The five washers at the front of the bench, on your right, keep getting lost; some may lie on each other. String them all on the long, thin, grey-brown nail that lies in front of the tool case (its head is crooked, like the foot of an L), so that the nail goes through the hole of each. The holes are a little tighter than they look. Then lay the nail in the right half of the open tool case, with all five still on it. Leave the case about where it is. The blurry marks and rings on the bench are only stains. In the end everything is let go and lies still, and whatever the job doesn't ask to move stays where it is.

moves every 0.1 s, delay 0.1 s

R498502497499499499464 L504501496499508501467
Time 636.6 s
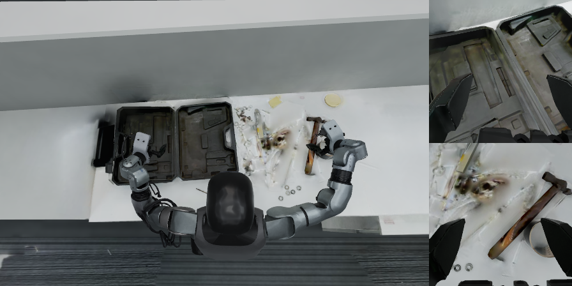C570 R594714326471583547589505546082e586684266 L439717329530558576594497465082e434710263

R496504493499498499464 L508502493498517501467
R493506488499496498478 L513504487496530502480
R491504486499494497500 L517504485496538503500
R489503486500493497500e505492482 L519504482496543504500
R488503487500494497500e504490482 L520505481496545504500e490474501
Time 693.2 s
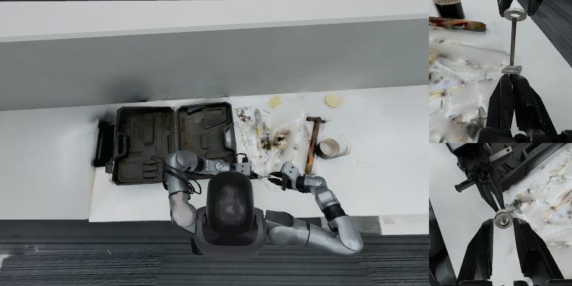C570 R548726294425560529550523583020e588678238 L541740295593534485484499401003e465691300

R499502498 L502497498
R499502498 L502497498
R499502498 L502497498
R500501498 L502496498
R500501498 L502496499
R500501498 L502496498
R499501498 L502496498
R500501498 L502496498
R500501498 L502496498
R499501498 L502496498
R504496497 L502496498
R508490496 L502496498
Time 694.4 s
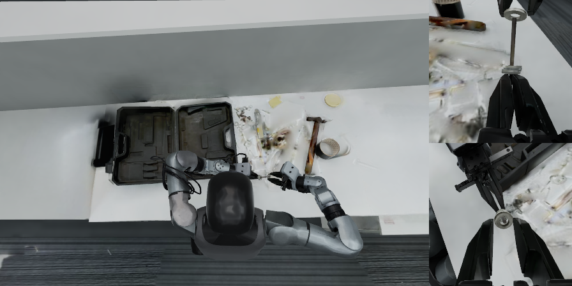C570 R548726293425559528550524583020e588678238 L541739295593534484484499401003e465691300

R507491497 L502498500
R504495500 L500502501
R501498501 L497506503500499503498
L497506503500499503498
L497506503501499503498
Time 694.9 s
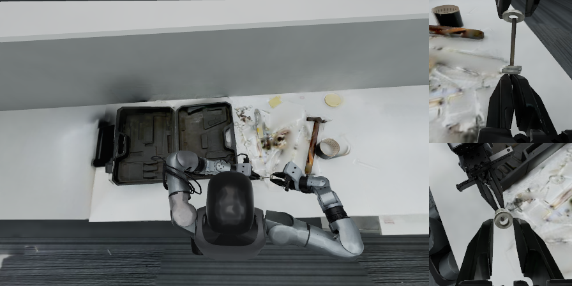C570 R549724293425560528550524584020e588677236 L543737293594530483482499402003e465691300

L497506503501499503498
L497506503501499503498
L497506502500499503498
L497506502500499503498
L497507503500499503498
L497507503501499503498
L497507503501499503498
L497506503501499503498
L497506503500499503498
L497507503500499503498
L497507503500499503498
L497506503501499503498
L497506502501499503498
L497506502500499503498
L497507503500499503498
L497507503500499503498
L496507503501499503498
L497507502501499503498
Re500499501 L497507502501499503498
R499499500e500499500 L497507503500499503498
R499498500e500500500 L496507502500500503498
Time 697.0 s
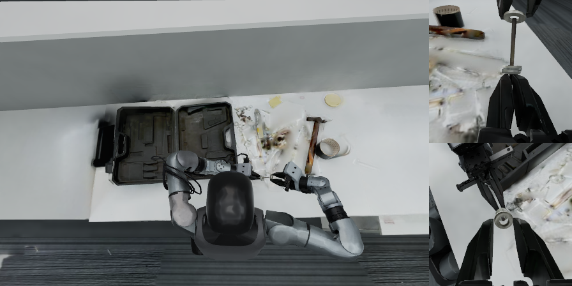C570 R550724292425560528550524583020e587677236 L543737294594530484483499401003e465691300

R499498500e500500500 L496507502500500503498
L497506502500499503498
L497507503500499503498
L497507503500499503498
L497507503501499503498
L497506503501499503498
L497506502500499503498
L497506502500499503498
L497507503500499503498
L496507503501499503498
L497507503501499503498
L497507503501499503498
L497507503500499503498
L497507503500499503498
R500500499 L496506503500499503498
R499501499 L497506503500499503498
L497507503501499503498
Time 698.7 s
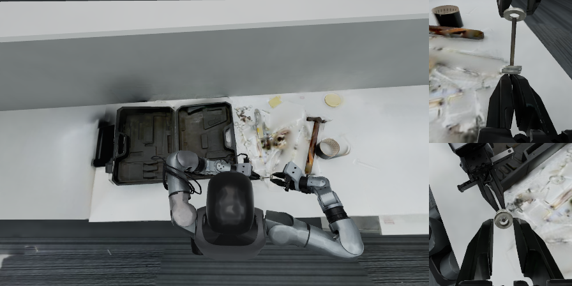C570 R549724292425560528550524583020e587677236 L543737293594530483482499402003e466691300

R499502500 L497507503501499503498
R499503500 L497506503501499503498
R499503500 L497506503500499503498
R499503500 L497506502
R499503500 L497505502
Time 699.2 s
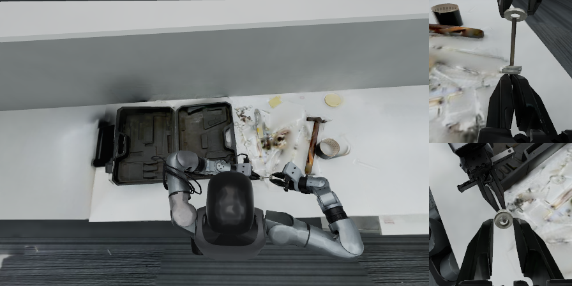C570 R549724292425560528550524583020e587677236 L543737294594531483482499402003e465691300

R498503500 L497504503
R498504500 L498504502
R498503500 L498504502
R499502499 L498503502
L499502501
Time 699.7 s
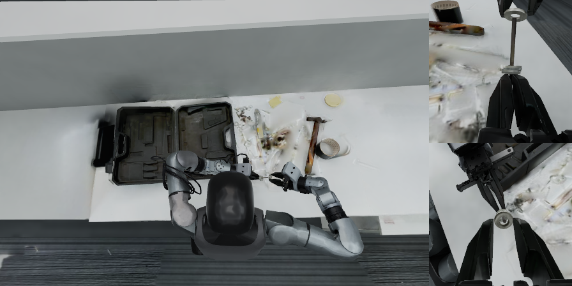C570 R549725293425560528550524583020e588677236 L542738294593532483483499402003e465691300

L499502501
L499502501
L499502501
L499502501
L499502501
L499502501
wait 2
R503494499
R507489498
R507489501
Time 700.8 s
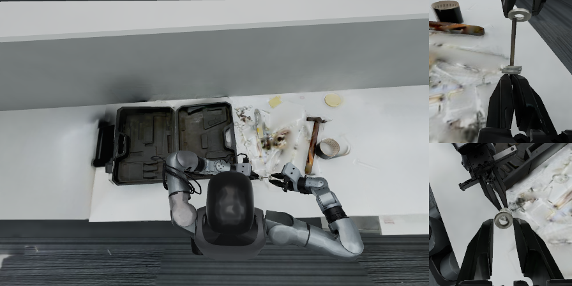C570 R549725291425560527549525584020e587677236 L542738294593532483483499402003e465691300

R505492503 L499502501
R503496503
R502498503
R502499503
R502499503
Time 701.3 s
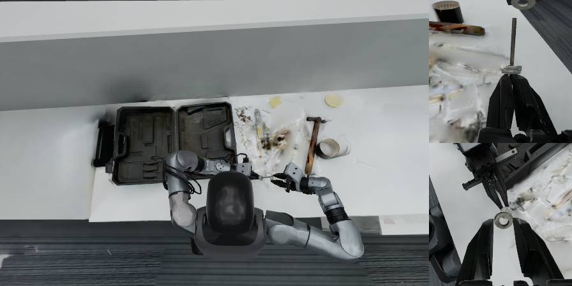C570 R550723291425560526549524584020e587677235 L542738294593532484483499401003e465691300

R502499503
R502499503
R502499503
R501498502
R501498502
R501498502
R501499502
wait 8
R499502502
R499505503
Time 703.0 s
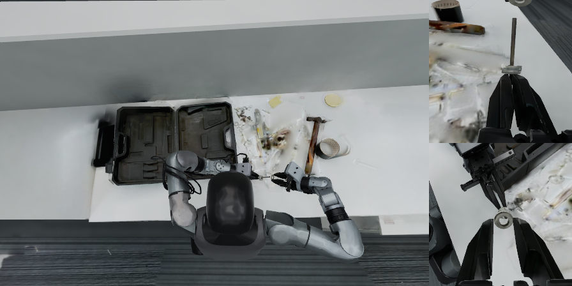C570 R550723292425560528550524583020e587677235 L542738294593533484483499401003e465691300

R498507503
R498507501
R497507500
R497505499
R498504499
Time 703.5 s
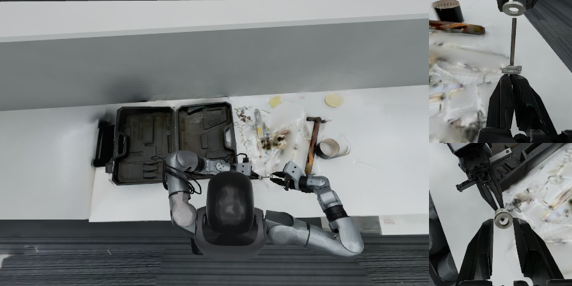C570 R549725293425560528550524583020e588677237 L542738294593533484483499401003e465691300

R498503499
R498502499
R499502499
hold
hold
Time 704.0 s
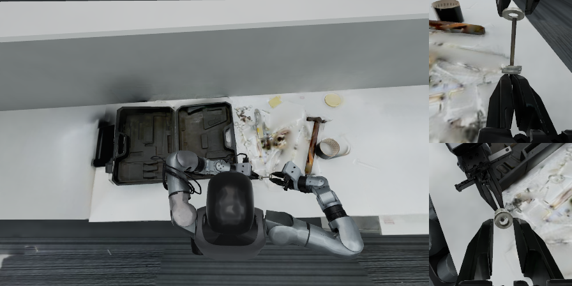C570 R549725293425560528550524583020e588677237 L542738294593533484483499401003e465691300

hold
hold
hold
R499501500
hold
R499501500
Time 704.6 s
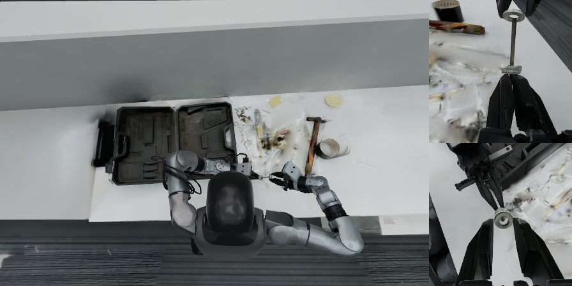C570 R549726293425560528550524583020e588677238 L542738294593533484483499401003e465691300

R499502500
R498502500
R498502500
R499502500
R498502500
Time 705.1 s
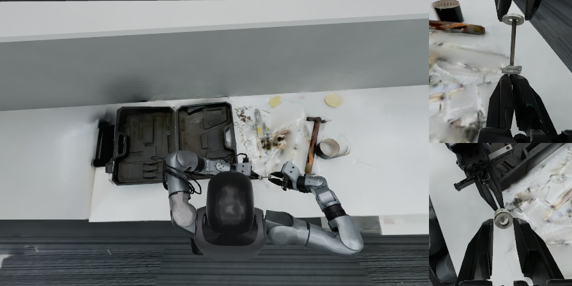C570 R548726293425560528550524583020e588677238 L542738294593533484483499401003e465691300

R498503500
R499503500
hold
hold
hold
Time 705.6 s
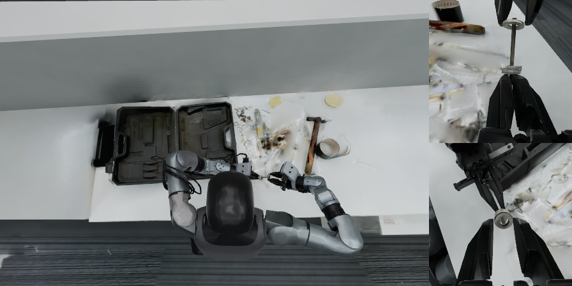C570 R548727293425560528550524584020e588677239 L542738294593533484483499401003e465691300

hold
R498503501
R496505501
R494508501
R493510501
R495508500499500500516
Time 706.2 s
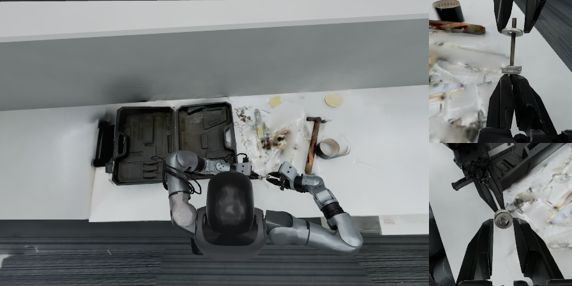C570 R546729294425560527549524584020e588678240 L542738295593533484483499401003e465691300

R498504499499500500516
R500501499499500500512
R500500499
hold
hold
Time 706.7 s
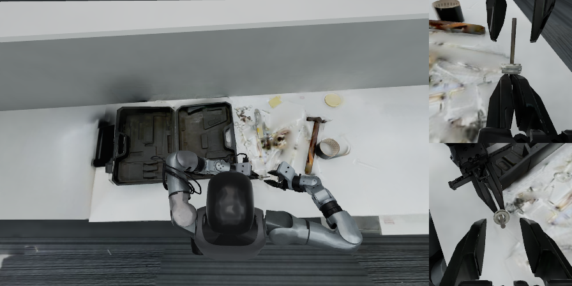C570 R546731294425560527550524583035e588678240 L542739294593533484483499401003e465690300

hold
R509505493
R519509486
R540505483 L492494503501498502498
R554496484 L483489506501496503498
R553492488 L470489511501490509498
R545491492 L461494514501485513498
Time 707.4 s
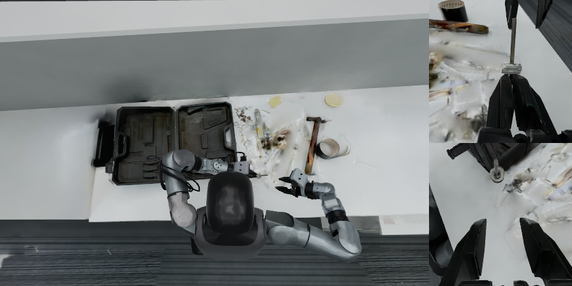C570 R559732287425560527550526583035e587680235 L538736296593535488487500401003e461687300

R531493494 L455499514499482516498e464473485
R522495496 L455503512498482516498e464480481
R511498498 L455504512497483517498
R505499499 L457501513497483516498
L454503515496482517498
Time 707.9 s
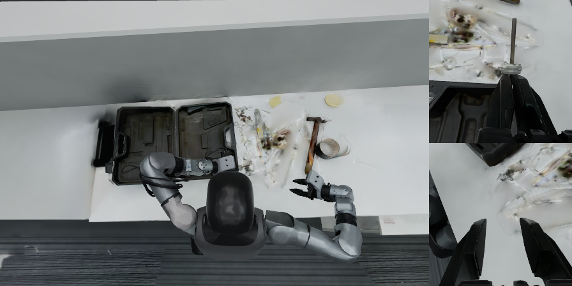C570 R570730285425560526549524584035e587680234 L519734305583555512514501401003e447675293

Re501493503 L452507514494481517498e476489475
Re501492504 L451506514493481516498e477493475
L452505515493481516498
R500499502 L454504513492483516498
L453504514491482515498
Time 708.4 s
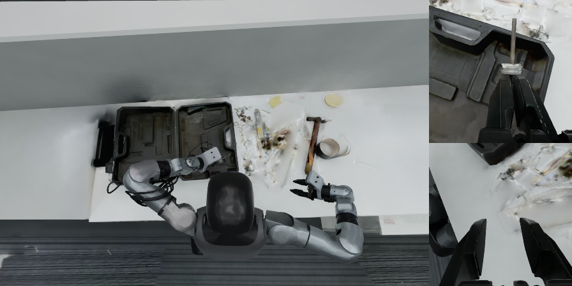C570 R570730285425560526548524584035e587678235 L498735312562573529541501409003e438669283

L450507514489480515498
L450507515488480514498e495500492
L454515513488480513498e498505500
L460519514489480512498
L468530513494487508498
